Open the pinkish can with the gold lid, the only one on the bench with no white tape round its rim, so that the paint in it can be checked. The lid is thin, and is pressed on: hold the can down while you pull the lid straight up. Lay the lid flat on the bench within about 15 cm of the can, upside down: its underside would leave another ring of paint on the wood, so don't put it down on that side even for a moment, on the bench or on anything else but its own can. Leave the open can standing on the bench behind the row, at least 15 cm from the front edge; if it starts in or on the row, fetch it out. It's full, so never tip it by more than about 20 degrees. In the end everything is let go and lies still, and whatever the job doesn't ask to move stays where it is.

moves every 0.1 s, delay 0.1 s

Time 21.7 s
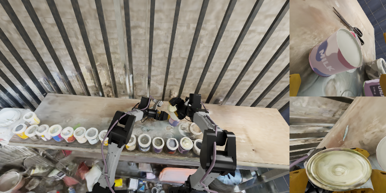C546 R546676399447552567546584471073 L540696394593537502532425442094

R484493488518480503490 L495426499483494492500
R487497488512484503490 L497427501491497491500
R487498487512484503490 L498425500492497491500
R486498488514483503490 L497425500489496491500
R486503487510486503490 L497426502494497491500
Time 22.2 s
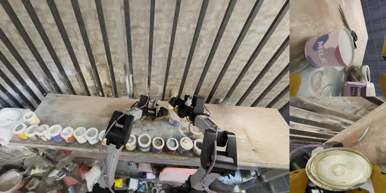C546 R544669400434534567547588501073 L538693393592540501538413470094

R488509487503489503490 L499427503501499490500
R490515487497493503490 L500429504507501490500
R490512490503490503490 L500425502501500490500
R492513491503492502490 L500425501503501490500
R493515491500493502490 L501425502505502490500
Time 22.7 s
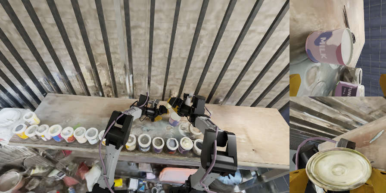C546 R541666399427526564545588515073 L537692394591541502541410484094

R495519492496496502490 L501426503509503489500
R497518493496497501490 L502427503511503489500
R497518494496498501490 L502428503512503489500
R497518494496498501490 L502428502512504489500
R494515494502493502490 L501427500504502490500
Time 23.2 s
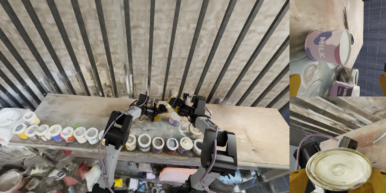C546 R541666398426525563544588517073 L536690395591541504541410487094

R491511494508488502490 L502428497496500491500
R486506493512483503490 L503434493488498492500
R484496493516481503490 L503448489482497494500
R486489494519482503490 L502464487477497495500
R486489493518481503490 L502470488476496496500
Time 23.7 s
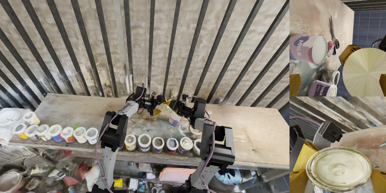C546 R538666398416511553537583542073 L533673397593537506537407504093

R490493493511486503490 L500472490477495497500
R493496494504491502490 L500472491480496497500
R496494496501496501490 L500472492484496497500
R498493499 L501474492486497497500
R499493500 L500475492485497498500
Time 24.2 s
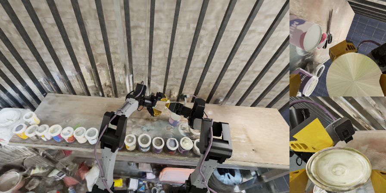C546 R536666396410505543530580553073 L533670396593538503535412532093

R499493501 L499475493485497498500
R500493501 L500478494490498497500
R500493501 L500482494495499497500
R500493501 L500485494497500498500
R500493501 L500486494
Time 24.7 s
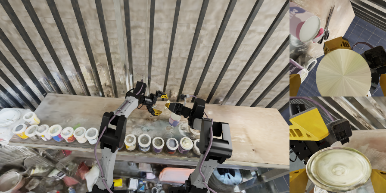C546 R536666396410505543530580552073 L533667396592538502533417546093

R500493501 L500485494
R500493501 L500485494501501498500
R500493501 L500487495502502498500
R500494501 L500491496
R500495501 L500498497
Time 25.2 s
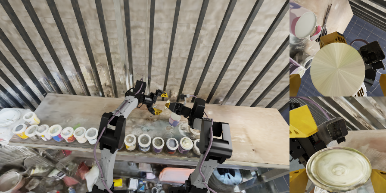C546 R536665396410505543529580553073 L533663395593537502532417545093

R500497501
hold
hold
hold
L500502500
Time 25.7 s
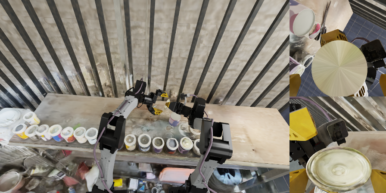C546 R536665396410504543530579553073 L533663395593536501532416544093

L500502500
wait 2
L500502500
L500502500
L504503501
L507504501
L510505502
L508505502
L509507503498499500496
